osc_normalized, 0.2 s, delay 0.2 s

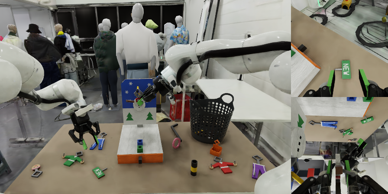R 534 26 285, -1 75 -66, -100 -3 -2, 28. L 381 249 137, -54 -47 -70, -66 75 1, 48. Camera -309 -14 611, 94 1 -34, 1 -100 -2

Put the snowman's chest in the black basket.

[0.000, 0.000, 0.000, 0.000, 0.000, 0.000, 0.37, 0.000, 0.000, 0.000, 0.000, 0.000, 0.000, -0.16]
